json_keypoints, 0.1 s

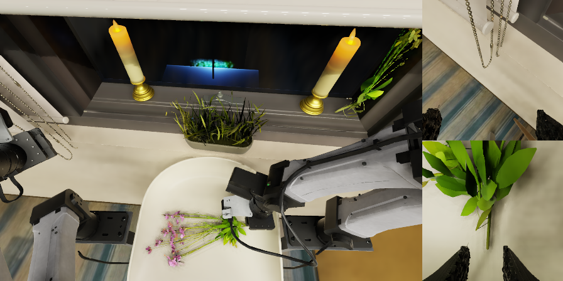R 41 -130 -44, -11 11 -99, 99 5 -10, 28. L 132 404 183, 56 40 -72, 58 -82 0, 74. Camera -79 -23 573, 54 2 -84, 2 -100 -1
{"right": {"points": [53.5, -143.1, 74.5, 16.9, -130.8, -41.7, 64.5, -128.3, -46.5]}, "left": {"points": [64.2, 355.8, 270.4, 158.8, 365.5, 183.4, 104.2, 442.2, 183.5]}}

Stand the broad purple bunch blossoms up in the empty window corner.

{"right": {"points": [52.6, -145.7, 74.5, 15.6, -135.2, -41.7, 63.6, -133.2, -46.8]}, "left": {"points": [64.1, 355.8, 270.3, 158.7, 365.4, 183.2, 104.2, 442.2, 183.3]}}
